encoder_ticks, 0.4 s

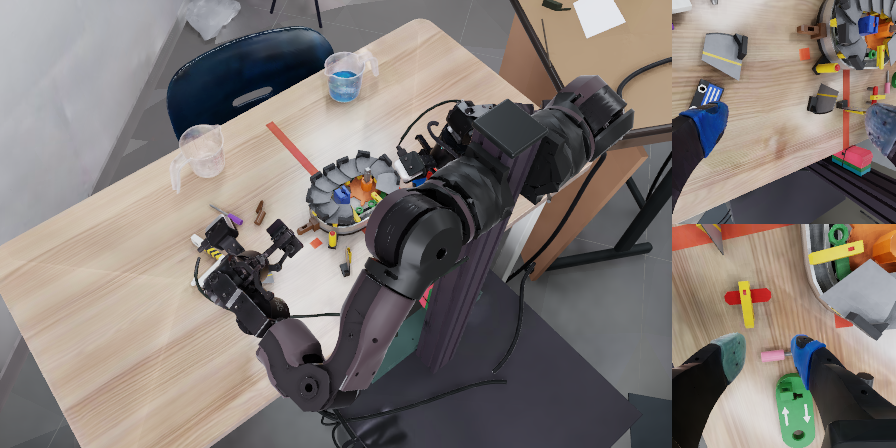R joints 16 46 -47 106 34 32 -49, 210 -93 87, 8 34 -94, 98 -19 1, 31. L joints 15 -53 -12 96 -85 -13 61, 238 242 156, 41 -52 -75, -8 -84 54, 92. Camera -261 462 1105, 43 -31 -85, -59 -81 0
2235,2572,1517,3250,2435,2411,1485,31,2214,1445,1906,3141,1079,1899,2740,92

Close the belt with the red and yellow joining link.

2252,2605,1439,3248,2408,2404,1554,31,2214,1445,1906,3141,1079,1899,2740,93
